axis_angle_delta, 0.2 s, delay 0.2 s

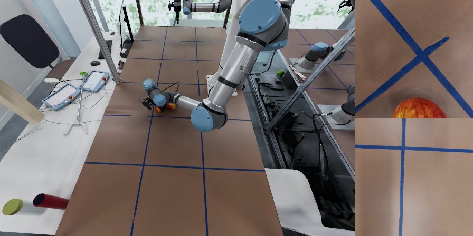R 430 -844 209, -3 -5 -100, 3 -100 5, 88. L 546 328 30, -12 -13 -98, 75 -66 0, 70. Camera 370 1104 1006, 2 -57 -82, -100 -3 0

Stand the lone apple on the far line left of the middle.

left position: 4.9 5.1 3.0; rotation: -0.40 -0.79 0.46 0.1; gripper: 3.0
